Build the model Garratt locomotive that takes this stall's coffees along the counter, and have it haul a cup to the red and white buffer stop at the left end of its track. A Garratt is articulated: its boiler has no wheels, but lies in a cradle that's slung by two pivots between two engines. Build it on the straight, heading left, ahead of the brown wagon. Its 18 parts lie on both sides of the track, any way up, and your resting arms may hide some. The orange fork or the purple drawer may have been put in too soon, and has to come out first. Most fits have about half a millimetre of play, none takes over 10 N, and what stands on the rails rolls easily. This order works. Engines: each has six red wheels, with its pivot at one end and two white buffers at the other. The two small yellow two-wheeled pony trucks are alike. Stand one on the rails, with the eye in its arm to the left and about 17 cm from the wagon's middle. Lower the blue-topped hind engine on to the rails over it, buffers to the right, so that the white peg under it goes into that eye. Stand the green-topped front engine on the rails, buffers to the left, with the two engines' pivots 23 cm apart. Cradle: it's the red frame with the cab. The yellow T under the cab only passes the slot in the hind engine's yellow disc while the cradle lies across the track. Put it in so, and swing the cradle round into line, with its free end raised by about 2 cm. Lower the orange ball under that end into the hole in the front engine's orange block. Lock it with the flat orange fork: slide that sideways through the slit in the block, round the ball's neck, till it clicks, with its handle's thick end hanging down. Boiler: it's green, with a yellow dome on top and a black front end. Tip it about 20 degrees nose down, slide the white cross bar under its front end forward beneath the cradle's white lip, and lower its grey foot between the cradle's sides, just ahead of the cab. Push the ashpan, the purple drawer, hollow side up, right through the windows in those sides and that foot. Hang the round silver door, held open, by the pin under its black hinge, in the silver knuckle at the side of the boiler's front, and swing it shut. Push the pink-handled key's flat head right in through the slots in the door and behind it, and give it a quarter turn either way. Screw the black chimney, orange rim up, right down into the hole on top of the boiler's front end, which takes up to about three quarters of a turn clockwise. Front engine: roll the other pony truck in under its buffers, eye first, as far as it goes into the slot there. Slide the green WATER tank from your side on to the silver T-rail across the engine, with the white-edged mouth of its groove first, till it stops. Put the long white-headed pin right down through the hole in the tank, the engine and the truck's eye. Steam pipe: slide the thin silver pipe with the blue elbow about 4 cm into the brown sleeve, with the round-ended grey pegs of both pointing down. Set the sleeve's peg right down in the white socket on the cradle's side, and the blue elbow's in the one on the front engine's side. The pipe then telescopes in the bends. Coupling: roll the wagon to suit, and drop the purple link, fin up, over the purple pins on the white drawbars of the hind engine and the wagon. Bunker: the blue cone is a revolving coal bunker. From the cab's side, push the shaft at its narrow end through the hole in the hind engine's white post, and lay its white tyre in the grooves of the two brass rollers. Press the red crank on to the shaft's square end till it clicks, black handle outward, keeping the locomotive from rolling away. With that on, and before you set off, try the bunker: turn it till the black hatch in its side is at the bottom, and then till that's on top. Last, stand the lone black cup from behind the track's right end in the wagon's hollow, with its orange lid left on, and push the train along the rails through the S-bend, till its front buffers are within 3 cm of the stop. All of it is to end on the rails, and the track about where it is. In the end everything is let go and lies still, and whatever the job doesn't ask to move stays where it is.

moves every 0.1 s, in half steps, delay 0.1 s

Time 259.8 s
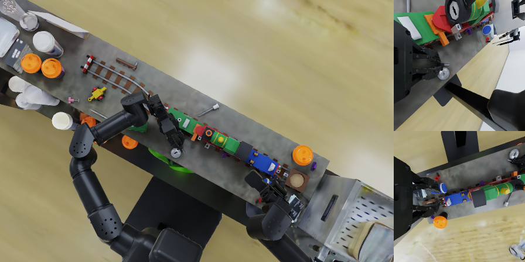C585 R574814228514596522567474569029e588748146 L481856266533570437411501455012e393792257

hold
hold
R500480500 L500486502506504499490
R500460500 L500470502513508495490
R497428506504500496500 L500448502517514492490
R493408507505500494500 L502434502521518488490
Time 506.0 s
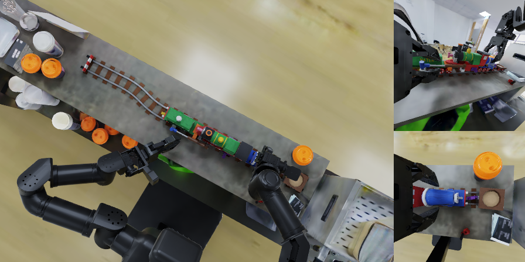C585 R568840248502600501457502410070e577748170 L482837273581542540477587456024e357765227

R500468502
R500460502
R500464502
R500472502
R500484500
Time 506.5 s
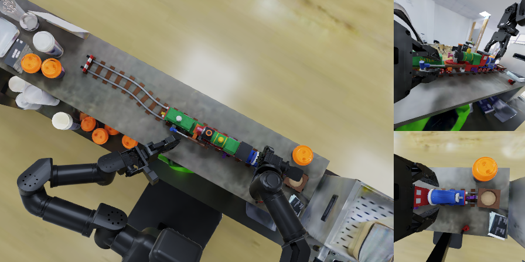C585 R568834248501600501457502410070e576745169 L482837273581542540477587456024e357765227

R500492502
hold
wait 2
R499488490500496498500
R502476478500492498500
R507466469500490498500
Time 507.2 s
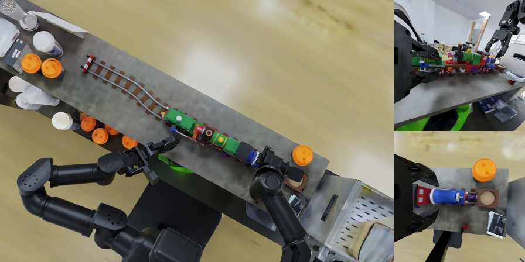C585 R567831247502600501458502409070e577743167 L482837273581542540477587456024e357765227

R510464463500490498500
R512462445500484496494
R514462427500476496494
R516474403500466496485
R520486389499460494488e523480378
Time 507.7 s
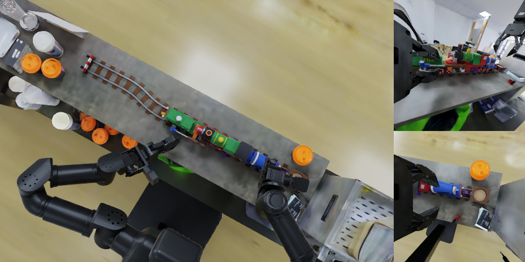C585 R569823234504600501475502403065e581739153 L482837273581542540477587456024e357765227

R518520387498460496482e521496382
R519542395501460494487
R513576415498466496487
R505596434498472498492
R501596452498480500493
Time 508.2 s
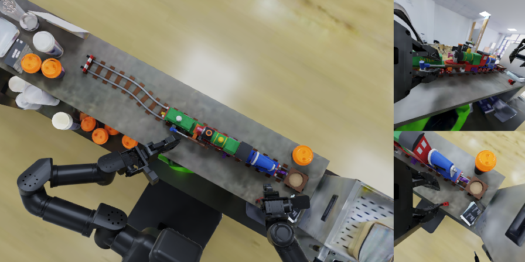C585 R573832210509600503510502401045e587741129 L482837273581542540477587456024e357765227

R498588458496484502500e500500498
R499566472498488500500e493480511
R507548477496490496500
R503524488498494498500
R499510492
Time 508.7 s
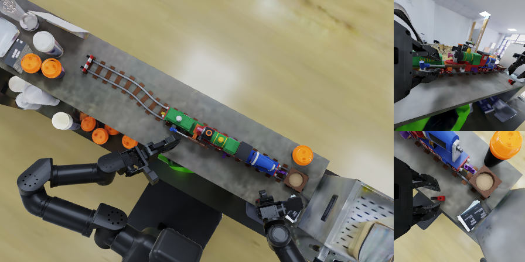C585 R574850203509600503522500402040e587742128 L482837273581542540477587456024e357765227

Re496490504
Re496490504
hold
hold
hold
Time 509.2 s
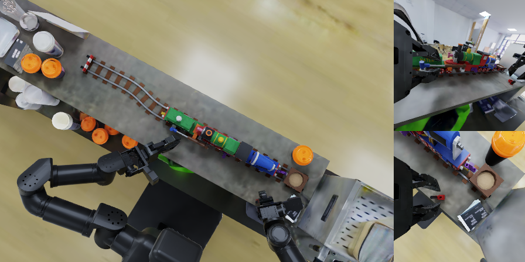C585 R573850203509600503522501403040e587741129 L482837273581542540477587456024e357765227

hold
R500514500
R500524500
R502528498498502502500e491482529
R504522498e487474531
R508514499
R506512499
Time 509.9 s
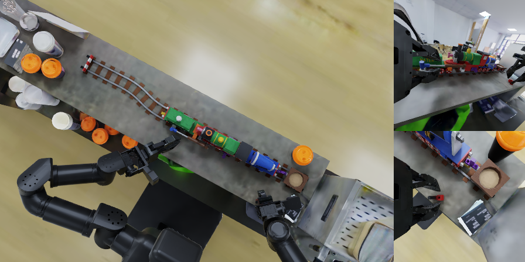C585 R573855203508600502522501402040e585739134 L482837273581542540477587456024e357765227

R502512498
R504512498e490484519
R504512500e489482523
R506510499
R504506500498500500460
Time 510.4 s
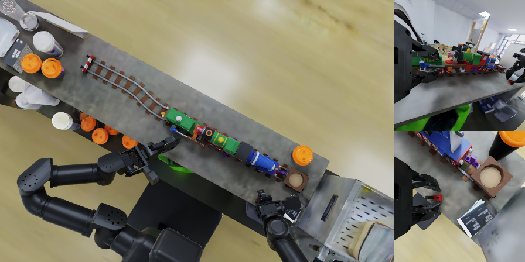C585 R574858203508600502522501402040e584737137 L482837273581542540477587456024e357765227

R502504498498500500460
R502502500500500500469
R500500500500500500481
R500500500500500500481
R500500500500500500481
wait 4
R500490500500508500490
R500480500500514500490
